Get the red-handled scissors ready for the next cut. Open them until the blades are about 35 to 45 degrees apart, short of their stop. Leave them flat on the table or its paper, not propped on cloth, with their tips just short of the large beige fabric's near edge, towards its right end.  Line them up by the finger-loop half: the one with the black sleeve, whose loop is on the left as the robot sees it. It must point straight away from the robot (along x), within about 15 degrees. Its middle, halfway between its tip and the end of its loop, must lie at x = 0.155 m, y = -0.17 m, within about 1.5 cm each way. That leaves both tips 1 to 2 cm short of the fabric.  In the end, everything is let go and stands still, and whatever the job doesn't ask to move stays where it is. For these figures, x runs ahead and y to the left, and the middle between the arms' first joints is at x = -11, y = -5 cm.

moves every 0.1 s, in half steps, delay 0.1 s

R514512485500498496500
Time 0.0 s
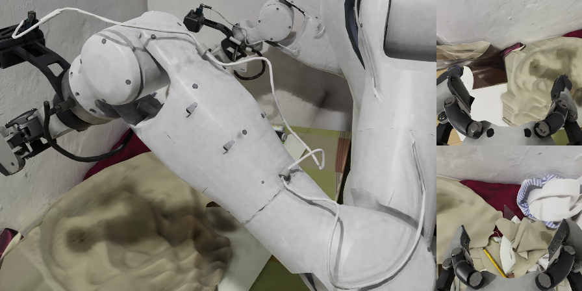C529 R483622544420559512516501599121e605616524 L440589405433561543554500584121e540593349

R531524471500498491500
R551542450499496484500
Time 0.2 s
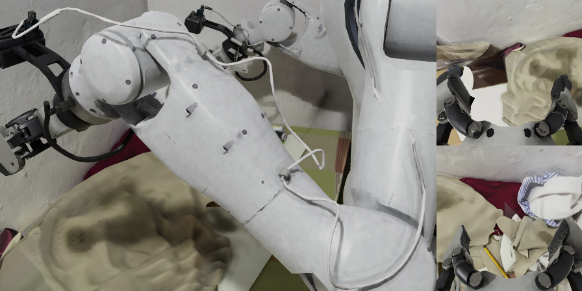C529 R485623543421560512515501599120e606616524 L440589405433561543554500584121e540593349

R565550435497494480500
R577558420496494478500
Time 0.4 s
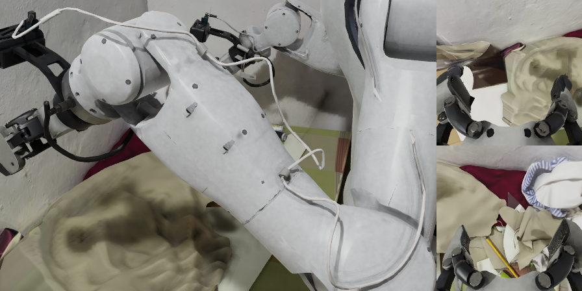C529 R490627538425565510514500599120e610615522 L440589405433561543554500584121e540593349

R583560417497494476500
R587560410498492474500
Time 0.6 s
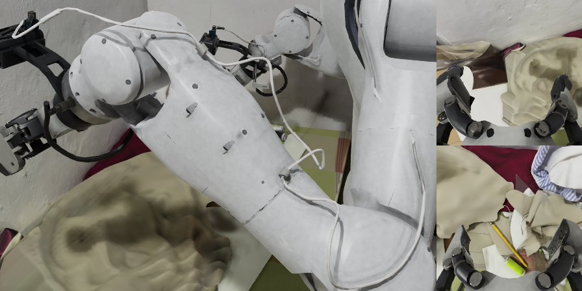C529 R498633530430571509512500599120e616614520 L440589405433561543554500584121e540593349

R588558412497492476500
R581550418496494478500
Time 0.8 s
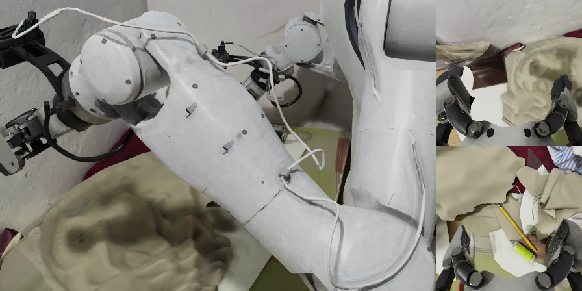C529 R507639522436577507510499599120e622612517 L440589405433561543554500584121e540593349

R574546426498496479500
R553530442498496486500
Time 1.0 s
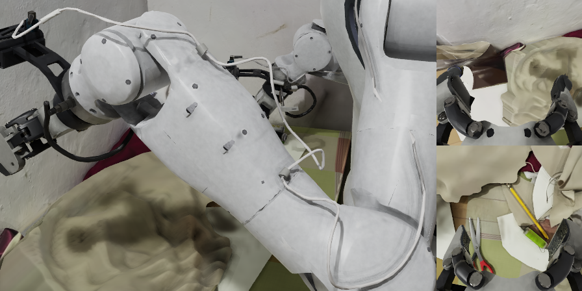C529 R515644515443582506509499600120e627610515 L440589405433561543554500584121e540593349

R538522457497496489500
R520510479
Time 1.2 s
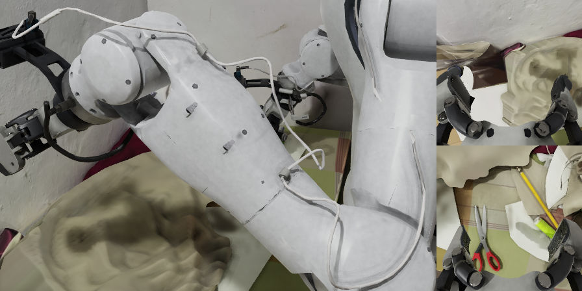C529 R519647509446584504507499600120e630609514 L440589405433561543554500584121e540593349

R506502492
hold
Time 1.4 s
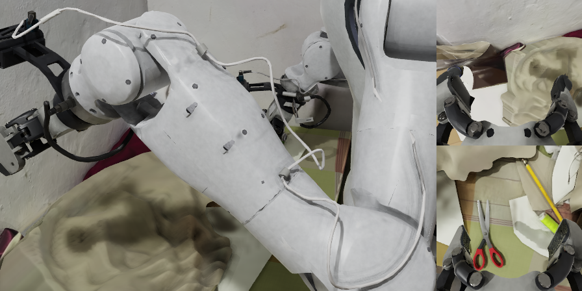C529 R521648508448585503506500600120e631608513 L440589405433561543554500584121e540593349

hold
hold
R522514484498500495478
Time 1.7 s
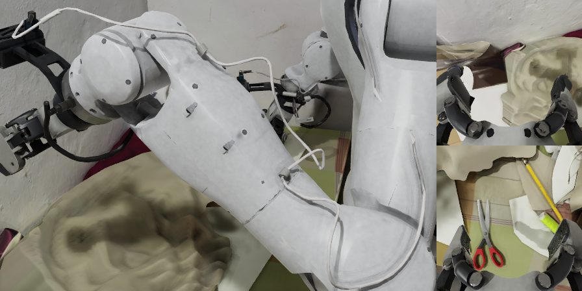C529 R521648508448585503506500600120e631608513 L440589405433561543554500584121e540593349

R546528467497500489478
R577544447491500482460
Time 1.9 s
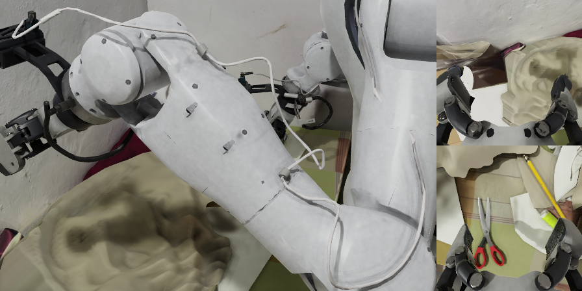C529 R524650506450586503507500600107e633607512 L440589405433561543554500584121e540593349

R594550436490502477464
R601548431490502475460
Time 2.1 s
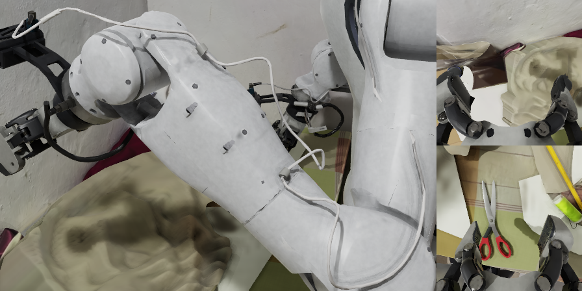C529 R531654501456590501507503600081e637604511 L440589405433561543554500584121e540593349

R602546429490500477460
R583534444491500482460
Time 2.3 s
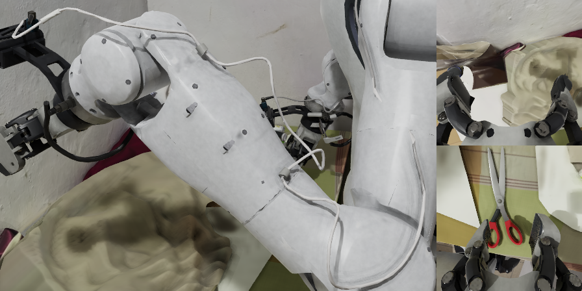C529 R541658494463593498509505599053e642600509 L440589405433561543554500584121e540593349

R564524459494500486471
R531512480497500492486
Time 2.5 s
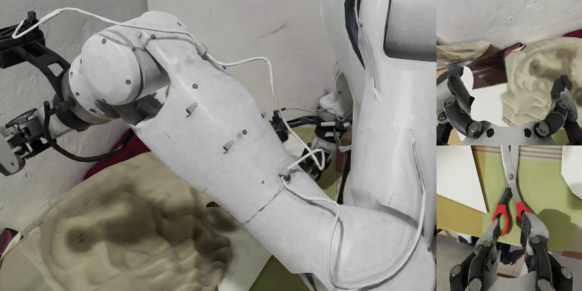C529 R549662489468595496509508599026e645597508 L440589405433561543554500584121e540593349

R511504492e506494488
Re504496488
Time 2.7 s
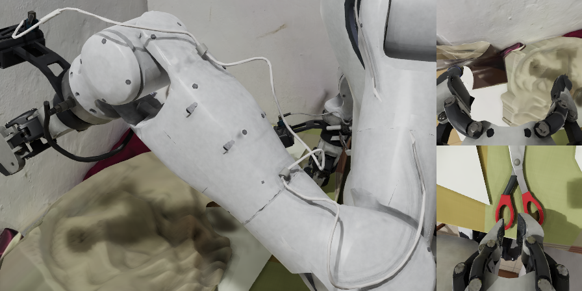C529 R551662487471595495509508599017e646596507 L440589405433561543554500584121e540593349

hold
hold
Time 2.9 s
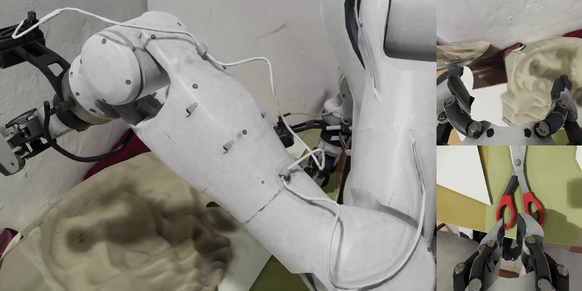C529 R551662487471595495509508599017e647596506 L440589405433561543554500584121e540593349

hold
R501506503
R499512502
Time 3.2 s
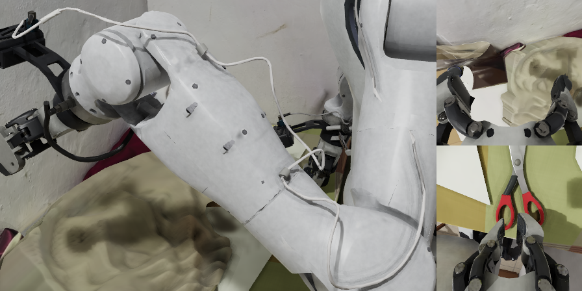C529 R551662487471595495509508599017e647596506 L440589405433561543554500584121e540593349

R497514501499500497500
R495514502
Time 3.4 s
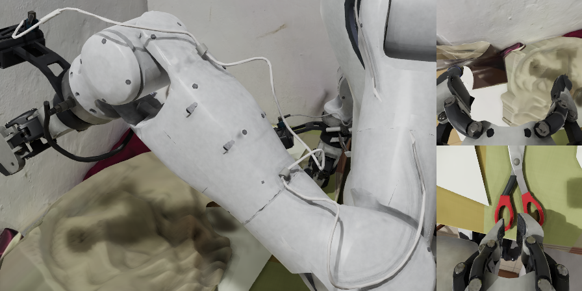C529 R551664487471596495509508599017e646596506 L440589405433561543554500584121e540593349

R495508502
R497508501
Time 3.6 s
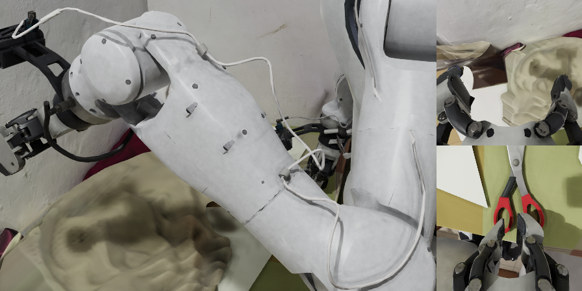C529 R551665488472596495510508599017e646597505 L440589405433561543554500584121e540593349

R498512499e498500486
R500514500e499500484
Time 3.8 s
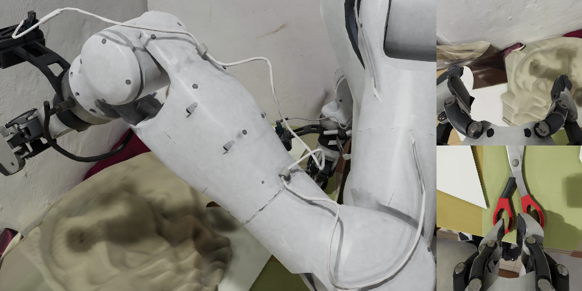C529 R551666488472596495509508599017e645597505 L440589405433561543554500584121e540593349

R503512499
R502512501
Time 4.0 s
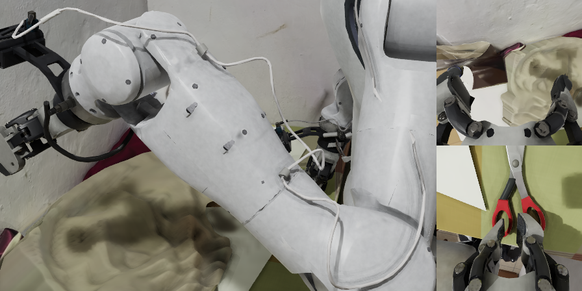C529 R551667488472596495509508599017e646597504 L440589405433561543554500584121e540593349

R501508498499502497482
R500504500501502498482
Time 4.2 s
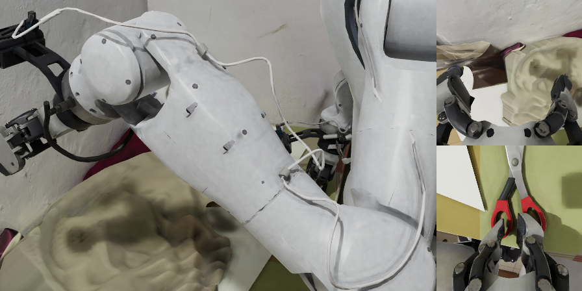C529 R551668488472596495510508599012e645597504 L440589405433561543554500584121e540593349

R498500499500500500493
R499500497499500502494
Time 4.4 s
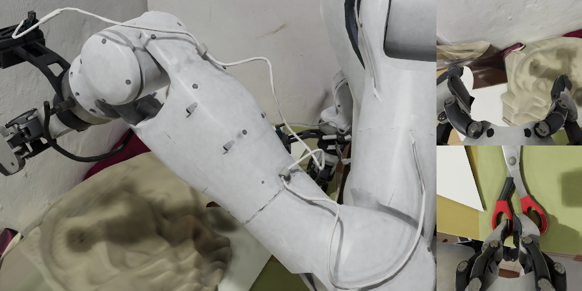C529 R551668488473596495510508599006e645597503 L440589405433561543554500584121e540593349

R499500497500500500494
R500500500500500500494
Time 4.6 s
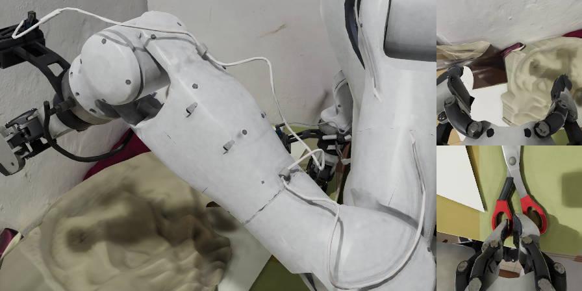C529 R551668488472596495510508599006e645597503 L440589405433561543554500584121e540593349

R498494499
R498490499
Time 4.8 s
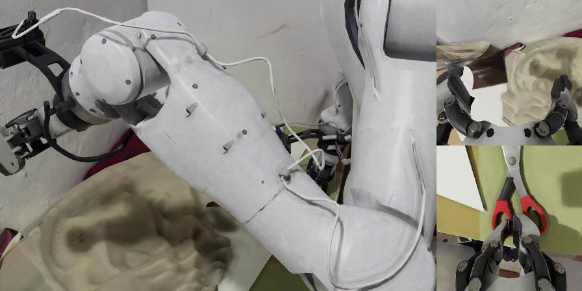C529 R551668488472596495510508599006e645597503 L440589405433561543554500584121e540593349

R500486500
R500486500
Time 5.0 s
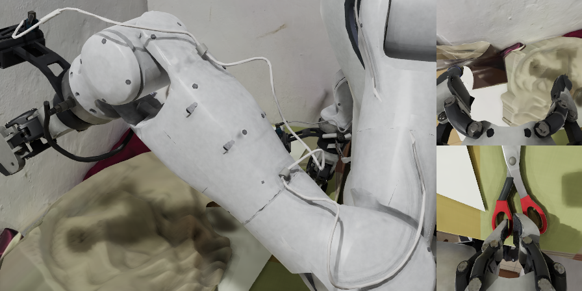C529 R551667488472596495510508599006e645597503 L440589405433561543554500584121e540593349

R501486498
R501488498
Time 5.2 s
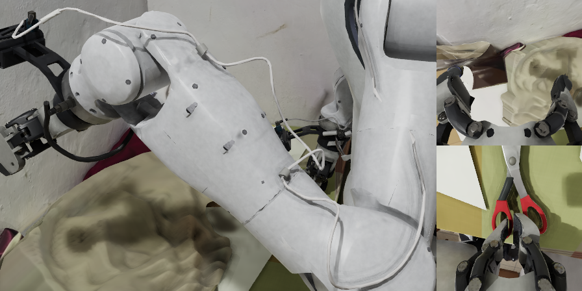C529 R551666488472596495510508599006e645597503 L440589405433561543554500584121e540593349

R501492498
hold
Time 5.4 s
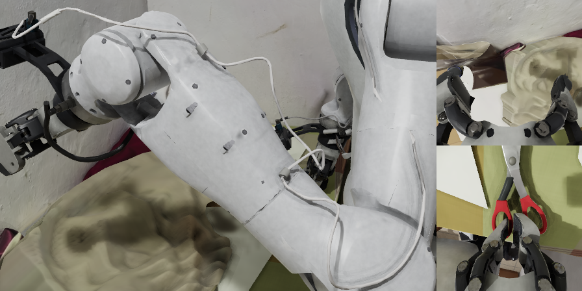C529 R551665488472596495510508599006e646597503 L440589405433561543554500584121e540593349

hold
hold
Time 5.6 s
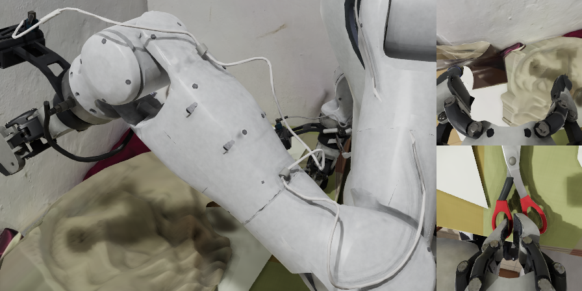C529 R551664488472596495510508599006e646597503 L440589405433561543554500584121e540593349

R492500512503498499494
R484500523
R472498537504496500494
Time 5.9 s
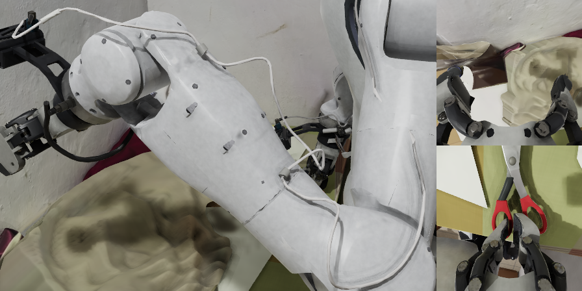C529 R550664489473596495510508599006e645598503 L440589405433561543554500584121e540593349

R467498542506494501494
R464498544506494501494
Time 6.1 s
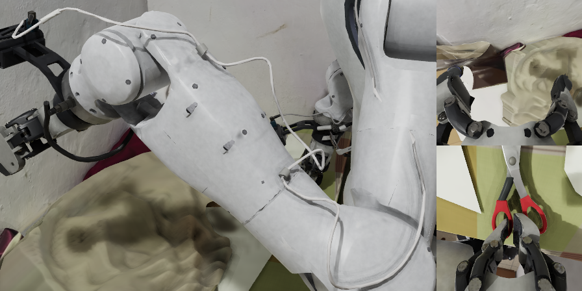C529 R548664492473596496508506600006e642600505 L440589405433561543554500584121e540593349

R467500542506496501494
R476500528e483512494
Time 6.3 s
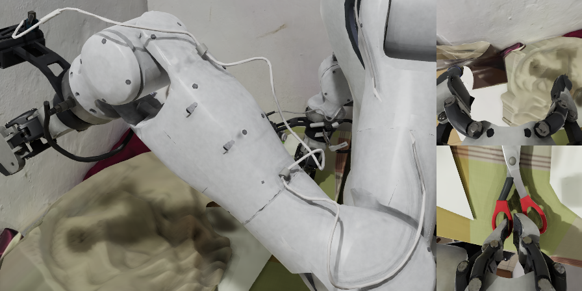C529 R544664496473596497506504600006e640602506 L440589405433561543554500584121e540593349

R482502522504498502494e485510490
R482502522503498499494
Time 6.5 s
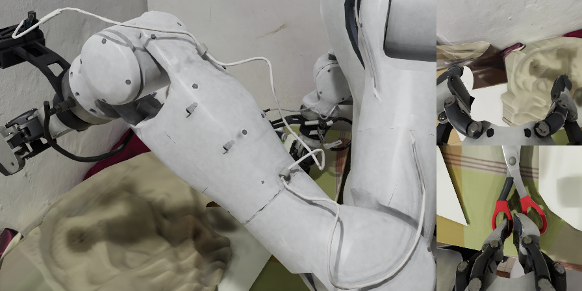C529 R542664499473596499505503600006e638604506 L440589405433561543554500584121e540593349

R481502524
R485500517502498501494
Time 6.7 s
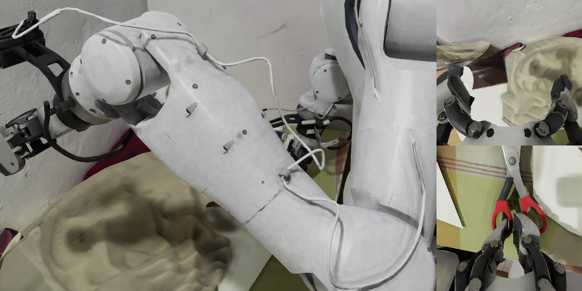C529 R541664501473596499504502600006e636605506 L440589405433561543554500584121e540593349

R488504514
R491506513
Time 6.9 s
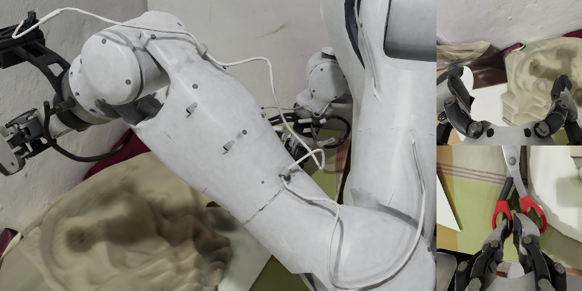C529 R540665502473596500503501600006e635606506 L440589405433561543554500584121e540593349

R491508513503498499494
R492506512e492504489
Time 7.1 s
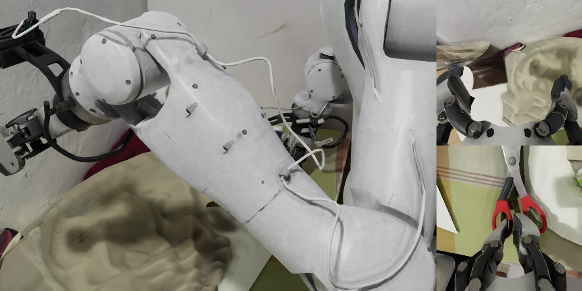C529 R539665503473596500503501600006e634606507 L440589405433561543554500584121e540593349

R495508506e497502485
R496510503
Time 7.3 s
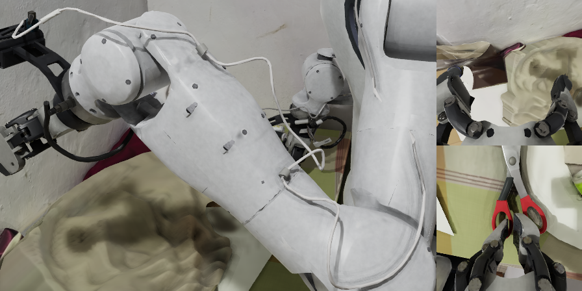C529 R538666504473596500502500600006e633607506 L440589405433561543554500584121e540593349

R500508500500500500514
R501504498500500500513
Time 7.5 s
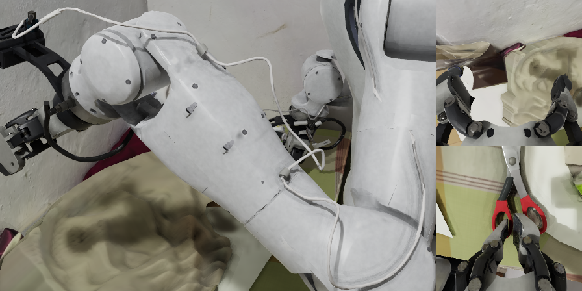C529 R538667504473596500502500600007e633607505 L440589405433561543554500584121e540593349

R499502497500500500510
hold
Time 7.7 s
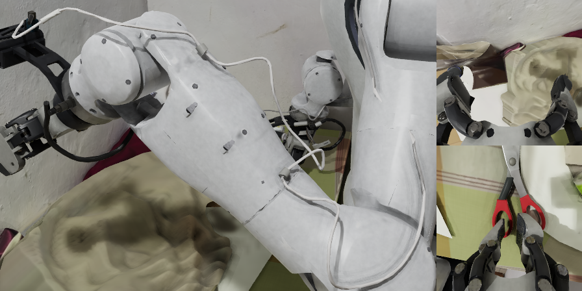C529 R538667504473596501502500600017e633607505 L440589405433561543554500584121e540593349

hold
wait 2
R498502499501494507516
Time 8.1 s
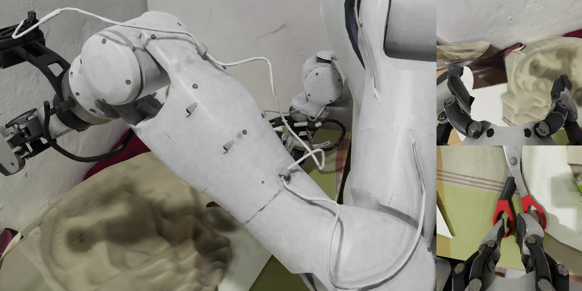C529 R538667504473596500502500600017e633607505 L440589405433561543554500584121e540593349

R496506498500490513516
R502506496499486506525
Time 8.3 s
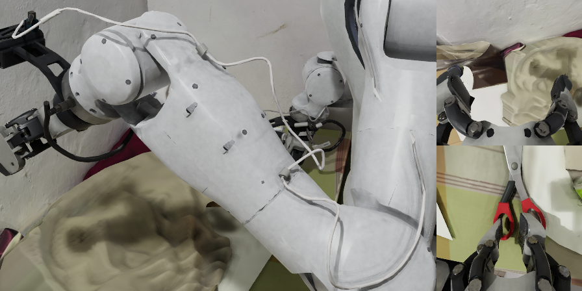C529 R537667504469595500499500600027e634606506 L440589405433561543554500584121e540593349

R499504497500486500517
R494500499500488500520
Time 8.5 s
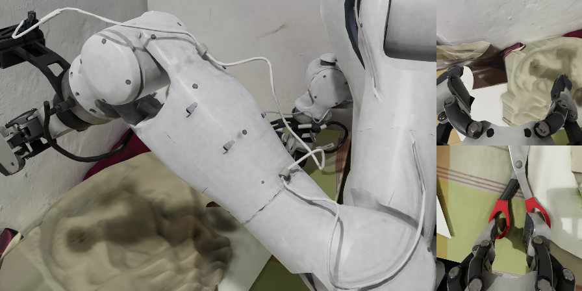C529 R537668503468595498494500600042e636605508 L440589405433561543554500584121e540593349

R492500498500488500512
R496500500500492500507
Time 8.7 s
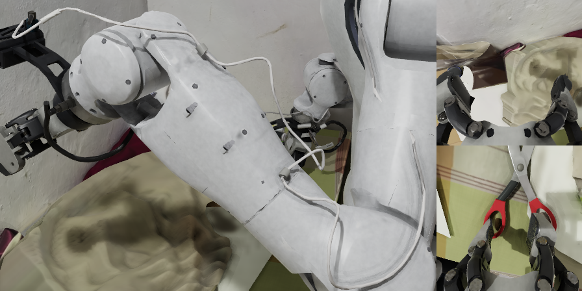C529 R536668503468595496490500600054e635606509 L440589405433561543554500584121e540593349

hold
hold
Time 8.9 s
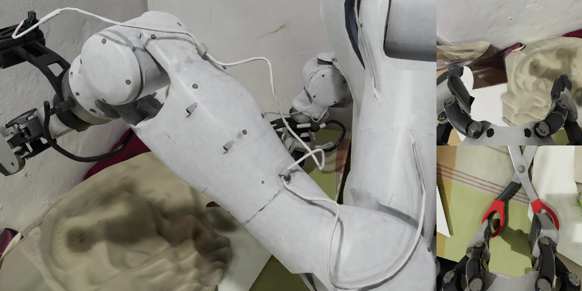C529 R536668503468595496488500599058e634606510 L440589405433561543554500584121e540593349

hold
R500494500
R500488500
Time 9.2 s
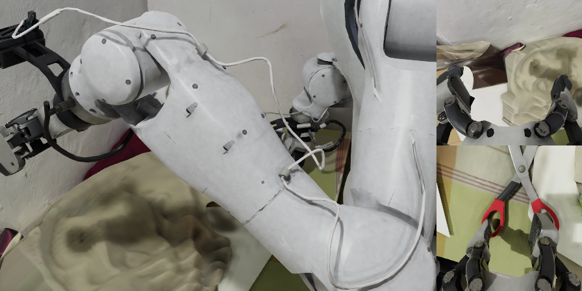C529 R536668503468595496488500599058e634606510 L440589405433561543554500584121e540593349

R498472499499500511500
R498460499499500520500
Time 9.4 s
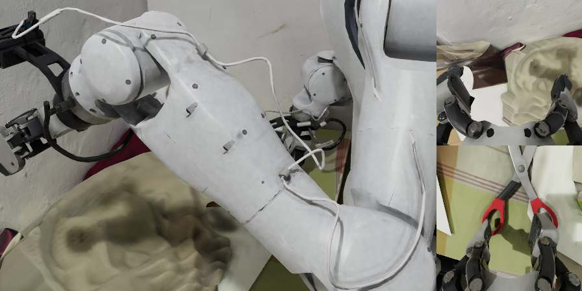C529 R536666503467594496488500599058e635605510 L440589405433561543554500584121e540593349

R493448505499508524523
R481438511499516524523
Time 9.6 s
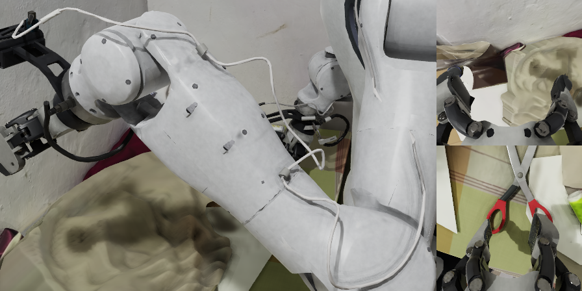C529 R535661503459591495489500599062e639603510 L440589405433561543554500584121e540593349

R474448511498516521527
R470464509498512517516
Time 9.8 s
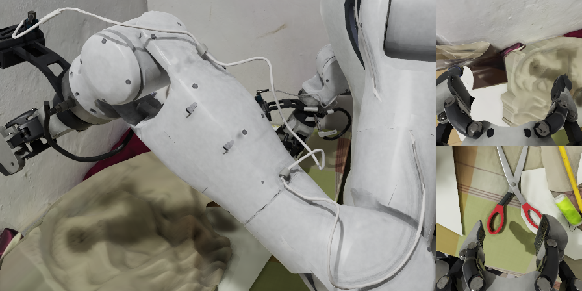C529 R532655504451587498494500600081e641601509 L440589405433561543554500584121e540593349

R485484508500506509509
R494494504
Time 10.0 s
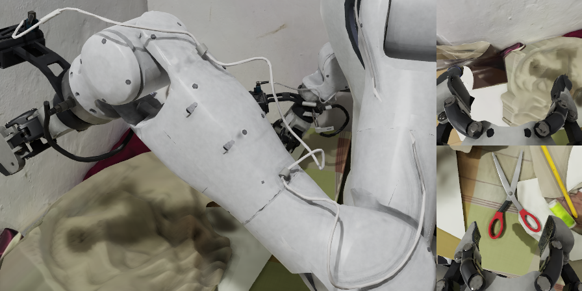C529 R530652505447585499498500600092e642600508 L440589405433561543554500584121e540593349

hold
hold
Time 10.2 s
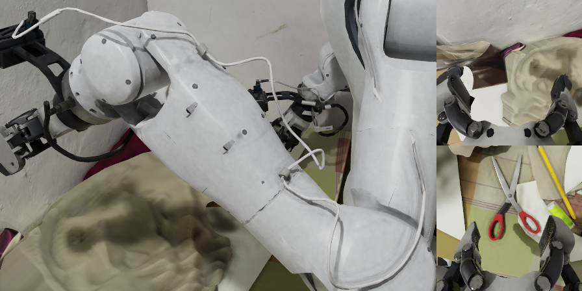C529 R529652505446584499498500600093e642600508 L440589405433561543554500584121e540593349

hold
hold
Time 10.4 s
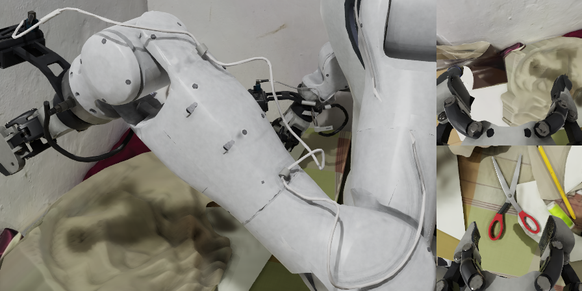C529 R529652505446584499498500600093e642600508 L440589405433561543554500584121e540593349

hold
hold
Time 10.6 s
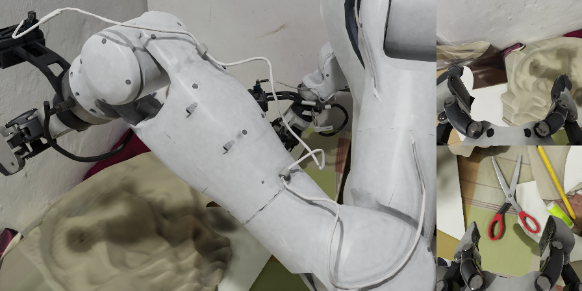C529 R529652505446584499498500600093e642600508 L440589405433561543554500584121e540593349

hold
hold
